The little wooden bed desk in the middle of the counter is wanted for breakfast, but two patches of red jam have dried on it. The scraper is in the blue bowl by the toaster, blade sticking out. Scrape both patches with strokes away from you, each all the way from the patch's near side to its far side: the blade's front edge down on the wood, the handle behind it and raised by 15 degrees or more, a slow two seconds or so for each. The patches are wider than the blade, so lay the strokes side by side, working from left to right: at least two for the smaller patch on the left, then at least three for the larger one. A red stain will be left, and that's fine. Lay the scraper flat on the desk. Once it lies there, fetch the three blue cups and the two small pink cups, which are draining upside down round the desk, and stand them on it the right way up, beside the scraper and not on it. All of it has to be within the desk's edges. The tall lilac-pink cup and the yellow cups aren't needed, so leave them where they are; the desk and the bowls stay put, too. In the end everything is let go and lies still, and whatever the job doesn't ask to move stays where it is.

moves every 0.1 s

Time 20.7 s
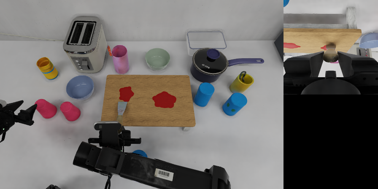C562 R478658301502565576400501502028 L393650322523550584403501526055

R497502510
R497502510
R497502510
R497502510
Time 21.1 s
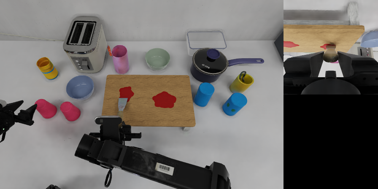C562 R478659306502565576400501502028 L393650322523550584403501526055

R497502511
R497502511
R497503511
R496503510
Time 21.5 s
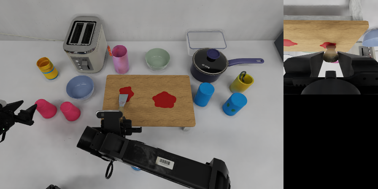C562 R478659311502565576400501502028 L393650322523550584403501526055

R496502510
R496502510
R496502511
R496503511
